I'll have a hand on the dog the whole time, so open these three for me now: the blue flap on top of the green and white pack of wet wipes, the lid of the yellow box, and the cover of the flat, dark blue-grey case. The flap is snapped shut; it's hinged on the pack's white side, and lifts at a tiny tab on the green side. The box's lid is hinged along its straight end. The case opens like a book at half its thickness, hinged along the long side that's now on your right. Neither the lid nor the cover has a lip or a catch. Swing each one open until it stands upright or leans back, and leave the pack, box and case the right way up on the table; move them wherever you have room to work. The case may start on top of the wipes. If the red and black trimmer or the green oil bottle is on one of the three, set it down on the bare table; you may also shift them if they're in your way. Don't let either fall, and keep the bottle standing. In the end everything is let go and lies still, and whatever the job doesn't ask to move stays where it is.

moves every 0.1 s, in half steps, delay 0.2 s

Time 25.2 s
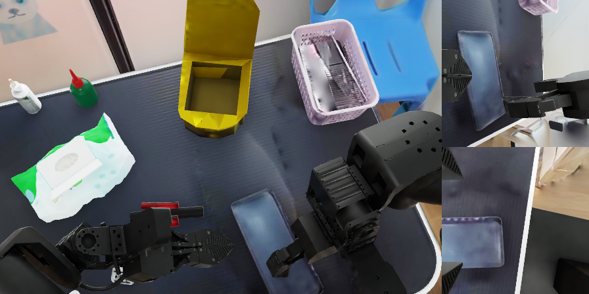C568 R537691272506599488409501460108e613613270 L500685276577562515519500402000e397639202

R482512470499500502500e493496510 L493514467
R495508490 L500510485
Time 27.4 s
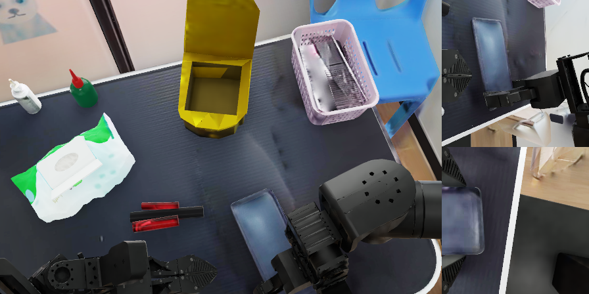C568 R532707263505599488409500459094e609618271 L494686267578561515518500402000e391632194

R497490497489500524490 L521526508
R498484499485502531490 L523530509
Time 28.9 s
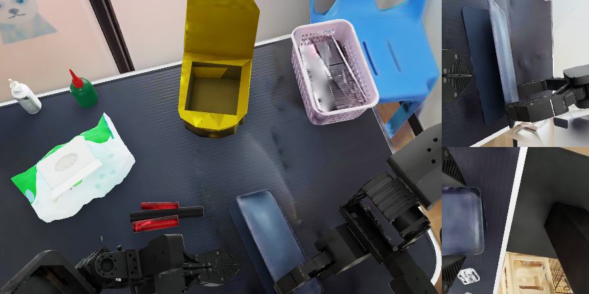C568 R531700262458584466423447465094e621607265 L505698271578561515518500402000e401642198

hold
hold
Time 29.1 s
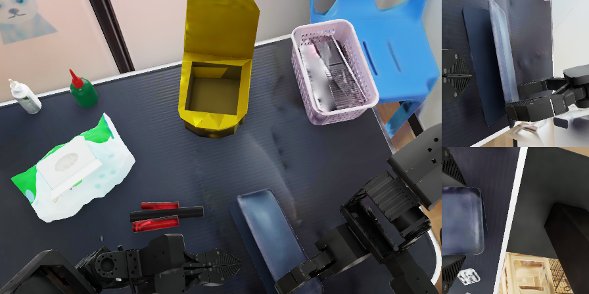C568 R531700262458584466422448465094e621606265 L505698271578561515518500402000e401642198

hold
hold
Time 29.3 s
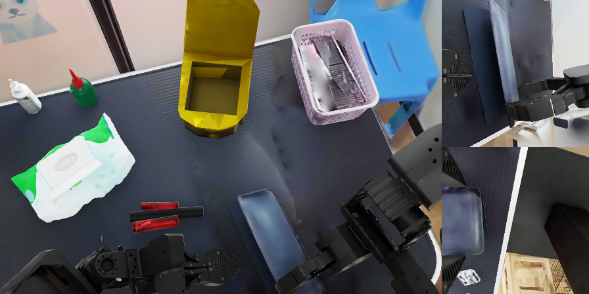C568 R531701262458585467422448465094e621606265 L505698271578561515518500402000e402643199

L518504509
L537506517
L545502517
L541500516
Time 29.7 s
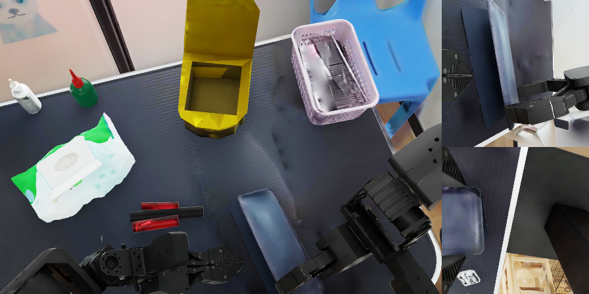C568 R531701263459585467422448465094e621606265 L507699273578561515519500402000e403644200

L532500513
L524500511
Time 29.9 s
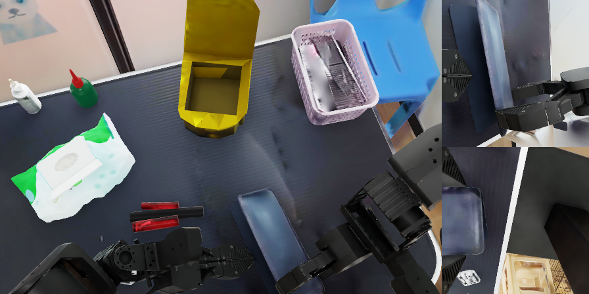C568 R531701263459585467422448465094e621606265 L512699275578561515519500402000e407646202

R498500499500500500515 L511500505
R498500499500500500515
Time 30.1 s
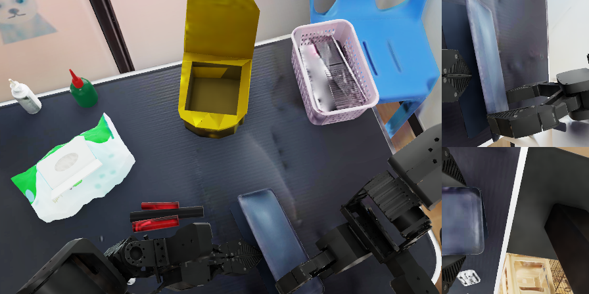C568 R531701263459585467422448465094e621606265 L515699276578561515518500402000e409648204

R498500499500500500513
R498500499500500500507
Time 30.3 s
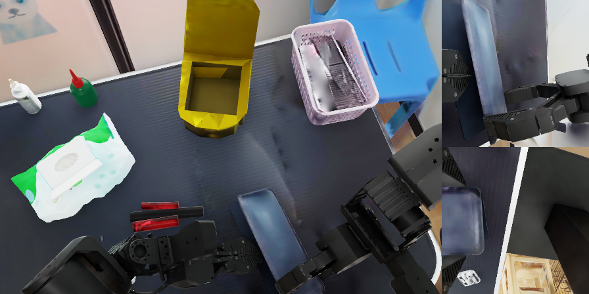C568 R531701263459585467422448465098e621606265 L516699276578561515518500402000e410648205

hold
hold
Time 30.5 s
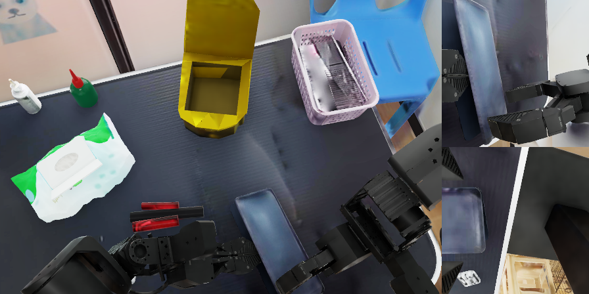C568 R532701263459585467422448465107e621606265 L516699276578561515518500402000e410648205

hold
hold
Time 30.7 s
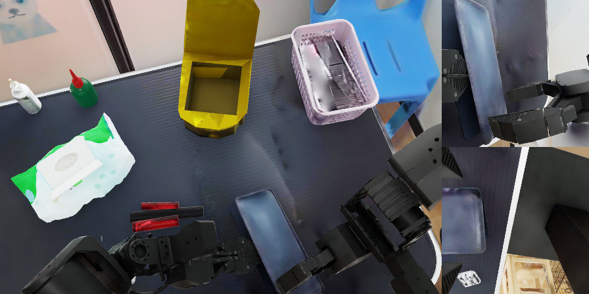C568 R531701263459585467422449465108e621606265 L516699276578561515518500402000e410648205

R505486504
R512472508 L502498501
R529446523 L504492501
R539426532 L504484501
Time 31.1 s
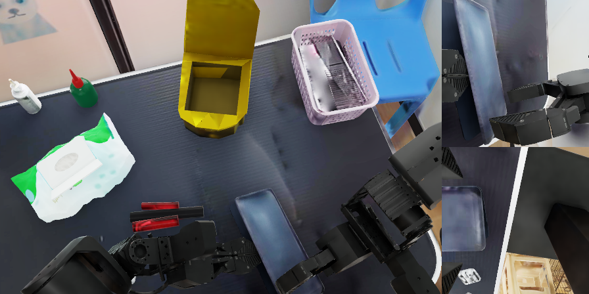C568 R532699263459585467422448465108e622605265 L516699276578561515518500402000e410648205

R541422539 L511474505
R540424536 L514466508
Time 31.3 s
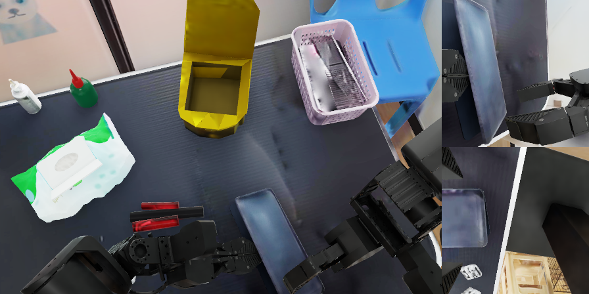C568 R535693265459584466422448465108e624602264 L516699276578561515518500402000e410648205

R535436531 L522462510
R530448527 L526464512
